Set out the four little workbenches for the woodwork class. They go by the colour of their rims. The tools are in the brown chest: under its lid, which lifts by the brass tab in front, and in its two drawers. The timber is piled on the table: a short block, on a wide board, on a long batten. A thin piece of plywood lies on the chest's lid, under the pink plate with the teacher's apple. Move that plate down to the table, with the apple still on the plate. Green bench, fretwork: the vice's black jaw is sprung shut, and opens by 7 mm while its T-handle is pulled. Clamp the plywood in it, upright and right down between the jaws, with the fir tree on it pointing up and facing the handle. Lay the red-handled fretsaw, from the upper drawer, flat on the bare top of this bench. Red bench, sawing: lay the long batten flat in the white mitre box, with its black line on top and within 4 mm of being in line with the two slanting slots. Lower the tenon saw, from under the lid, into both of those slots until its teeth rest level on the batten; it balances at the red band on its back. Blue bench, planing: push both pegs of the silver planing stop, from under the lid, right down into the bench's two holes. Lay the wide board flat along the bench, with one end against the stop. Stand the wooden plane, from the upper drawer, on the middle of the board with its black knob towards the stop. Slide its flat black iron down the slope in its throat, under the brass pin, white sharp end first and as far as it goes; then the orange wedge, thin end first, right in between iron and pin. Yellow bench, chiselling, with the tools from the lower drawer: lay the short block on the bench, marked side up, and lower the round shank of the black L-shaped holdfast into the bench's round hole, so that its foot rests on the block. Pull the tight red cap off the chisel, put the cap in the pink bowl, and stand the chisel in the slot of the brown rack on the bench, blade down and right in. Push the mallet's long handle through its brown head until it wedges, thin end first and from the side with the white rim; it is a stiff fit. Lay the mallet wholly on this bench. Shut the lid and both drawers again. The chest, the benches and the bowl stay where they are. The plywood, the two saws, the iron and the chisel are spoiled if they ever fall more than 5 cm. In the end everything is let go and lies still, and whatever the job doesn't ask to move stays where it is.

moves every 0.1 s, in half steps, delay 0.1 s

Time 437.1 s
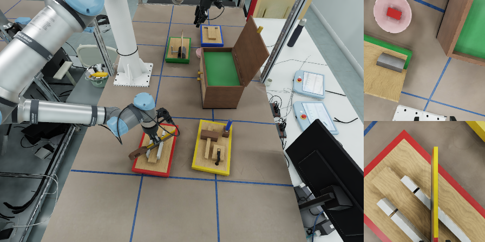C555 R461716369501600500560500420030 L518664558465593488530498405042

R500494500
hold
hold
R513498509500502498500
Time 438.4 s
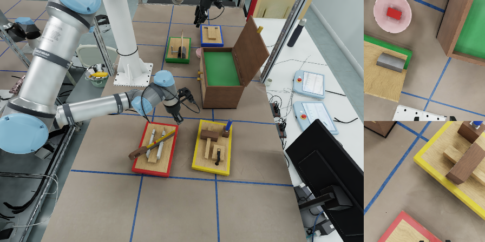C555 R495703395519598504548494412030 L518664558465593488530498405042

R665354662516526467500
R629380627513520475500
R621370628515520475500
R600376613513518477500
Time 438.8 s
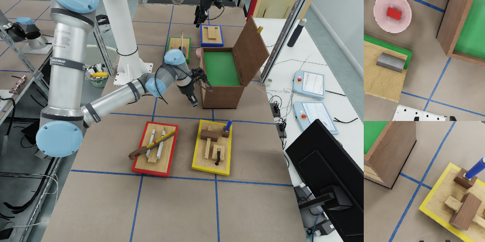C555 R514688413531595507538494408030 L518664558465593488530498405042

R579394592511516481500
R556424565507512486500
R534452540506508492500
R519474521502504496500
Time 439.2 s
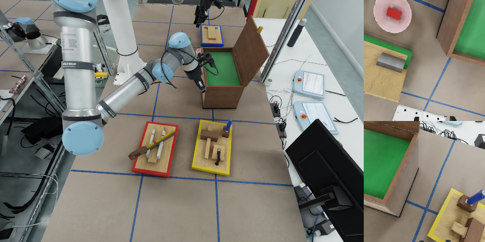C555 R524675424539592509532495405030 L518664558465593488530498405042

R511488511
R504494506
R502498504
hold
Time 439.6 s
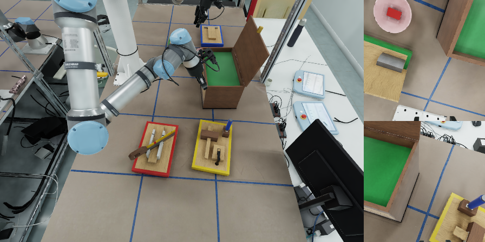C555 R526673426540591509530496405030 L518664558465593488530498405042

hold
R508502506
R533502518502502496500
R570502538502506494500
R616500564502510492500
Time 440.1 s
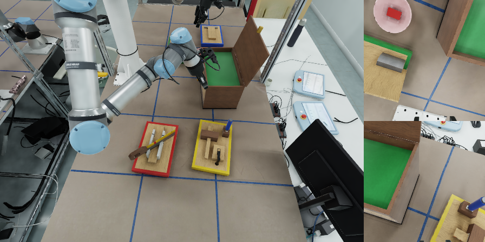C555 R527672427541591509530496405030 L518664558465593488530498405042

R659492596503514488500
R697478630503516486500
R723458662503520484500
R677462637503516486500
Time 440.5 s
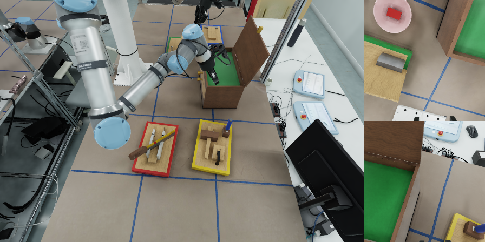C555 R545671437546588507525495403030 L518664558465593488530498405042

R683442659503516486500
R684418681505518484500
R644430649503514488500
R649406674505516486500
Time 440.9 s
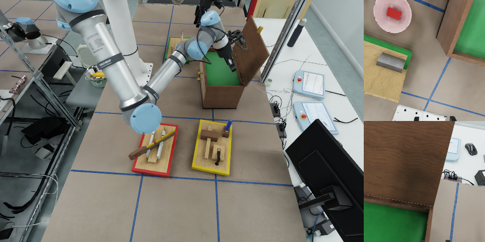C555 R568665456552585505517496402030 L518664558465593488530498405042

R644384691507518484500
R612404654505514488500
R609384668505514486500
R597376669505514486500
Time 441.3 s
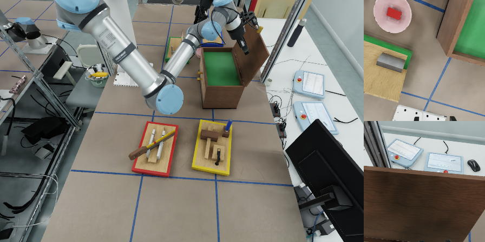C555 R585652477558582504510497401030 L518664558465593488530498405042

R589368670507514486500
R574374654507512488500
R552400621505510490500
R532432580504506494500
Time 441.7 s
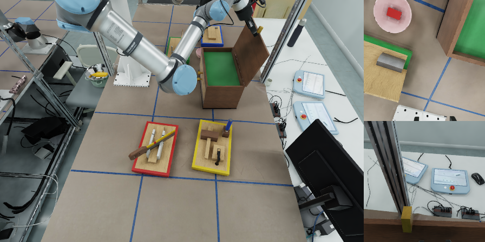C555 R596637496563578502504499400030 L518664558465593488530498405042

R517462547
R507482526
R503494512
R502500506
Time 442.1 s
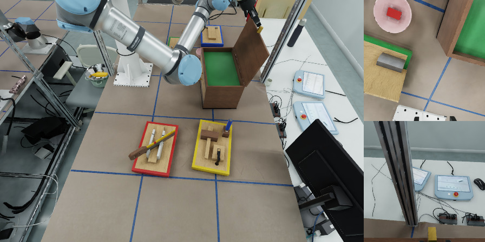C555 R599631503564576502502500400030 L518664558465593488530498405042

R500502504
R500504500
hold
hold
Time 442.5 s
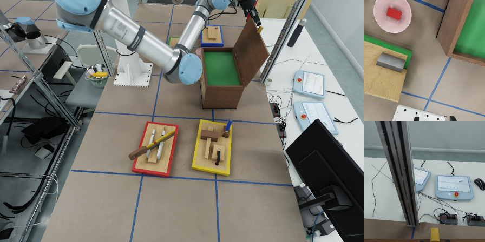C555 R599630504564576502502500400030 L518664558465593488530498405042

hold
R506510498
R510516497
R512516497
R514520497
R516520497
R516520497
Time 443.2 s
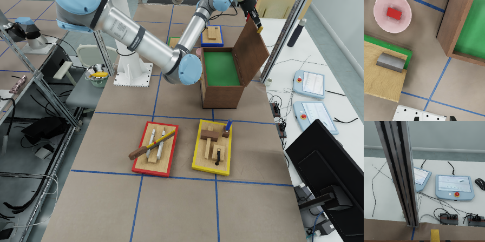C555 R600632504564577502503500400030 L518664558465593488530498405042

R516520497
R514516497
R512514497
R512514497
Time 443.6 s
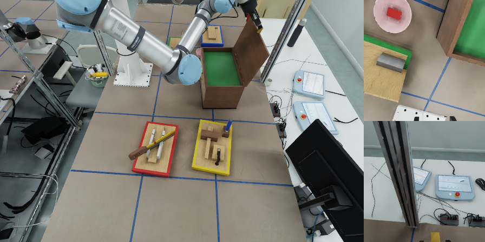C555 R602634504564577502503500400030 L518664558465593488530498405042

R512512497
R512512497
R510512497
R510512499
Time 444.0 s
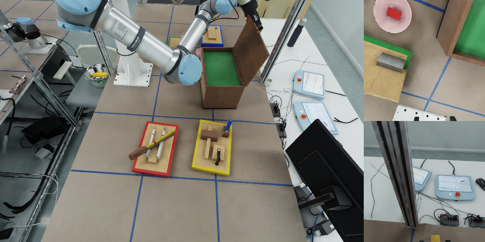C555 R603636504564577502503500400030 L518664558465593488530498405042

R508510500
R508510500
R506506498
R506506498
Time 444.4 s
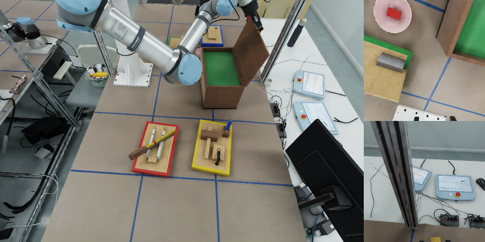C555 R604637504564577502503500400030 L518664558465593488530498405042

R506506498
R506506498
R506506498
R506506498
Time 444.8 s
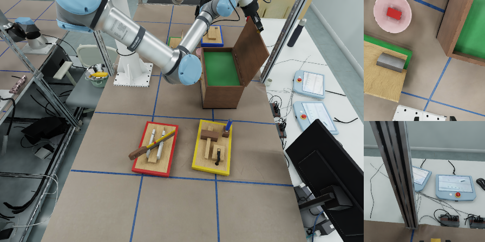C555 R605638504564577502503500400030 L518664558465593488530498405042

R506508498
R506508498
R506508500
R506508498
